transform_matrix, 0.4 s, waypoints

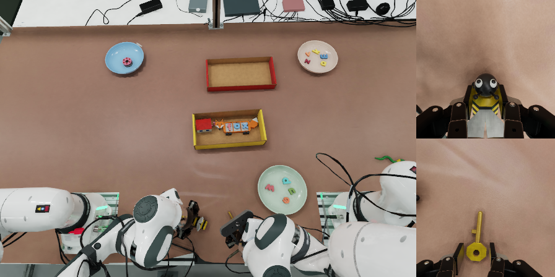R -59 -66 17, 29 17 -94, 53 -85 1, 39. L -43 96 27, -11 -29 -95, 93 -36 0, 35. Camera -12 26 938, 33 2 -94, -1 -100 -2
right matrix: 0.793 0.534 0.294 -0.059 0.506 -0.845 0.171 -0.066 0.340 0.014 -0.940 0.017; gripper: 0.039
left matrix: 0.347 0.931 -0.111 -0.043 0.885 -0.365 -0.290 0.096 -0.310 0.002 -0.951 0.027; gripper: 0.035

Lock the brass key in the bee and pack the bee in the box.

right matrix: 0.795 0.535 0.286 -0.060 0.506 -0.845 0.174 -0.066 0.335 0.006 -0.942 0.016; gripper: 0.000
left matrix: 0.347 0.931 -0.112 -0.042 0.884 -0.364 -0.292 0.096 -0.312 0.002 -0.950 0.026; gripper: 0.000
